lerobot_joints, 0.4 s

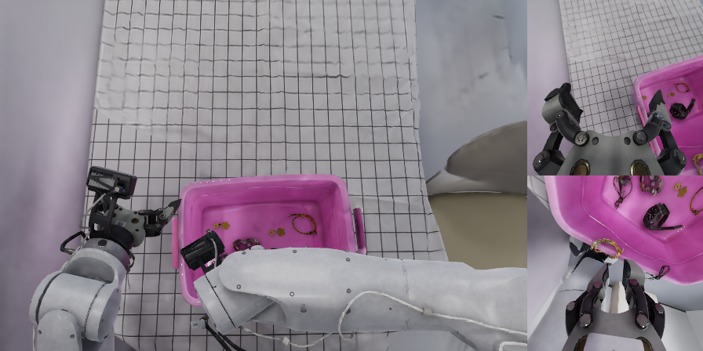R joints 11 -82 -14 -99 23 52 69, 268 41 217, -13 1 -99, 59 -80 -8, 24. L joints 89 -85 -92 -126 78 -8 -65, 455 234 244, 79 -14 -60, -17 -99 0, 121. Camera 317 36 996, 24 -3 -97, 5 -100 4
{"right_j1.pos": 10.5, "right_j2.pos": -82.2, "right_j3.pos": -14.5, "right_j4.pos": -98.8, "right_j5.pos": 23.3, "right_j6.pos": 52.2, "right_j7.pos": 69.2, "right_grip.pos": 20, "left_j1.pos": 88.7, "left_j2.pos": -85.1, "left_j3.pos": -92.3, "left_j4.pos": -126.2, "left_j5.pos": 78.4, "left_j6.pos": -7.6, "left_j7.pos": -64.8, "left_grip.pos": 100}

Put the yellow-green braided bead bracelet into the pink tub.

{"right_j1.pos": 11.2, "right_j2.pos": -82.8, "right_j3.pos": -17.9, "right_j4.pos": -97.4, "right_j5.pos": 29.3, "right_j6.pos": 51.3, "right_j7.pos": 64.0, "right_grip.pos": 20, "left_j1.pos": 88.7, "left_j2.pos": -85.1, "left_j3.pos": -92.3, "left_j4.pos": -126.2, "left_j5.pos": 78.4, "left_j6.pos": -7.6, "left_j7.pos": -64.8, "left_grip.pos": 100}
